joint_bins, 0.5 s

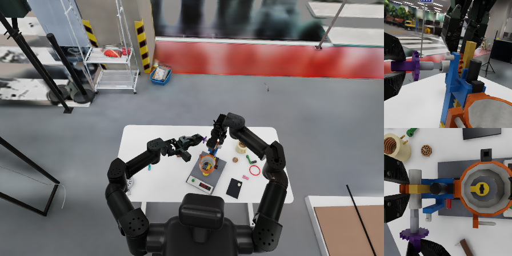R joints -97 -27 95 -69 7 -21 83, 574 -129 239, 12 -6 -99, 46 89 0, 15. L joints -72 38 -88 -78 -9 -14 -5, 616 -30 216, 50 -80 -33, -35 17 -92, 16. Camera -109 45 1399, 56 -1 -83, 2 -100 2

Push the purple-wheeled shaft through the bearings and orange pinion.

128 128 128 128 128 128 128 0 128 128 128 126 128 130 128 0
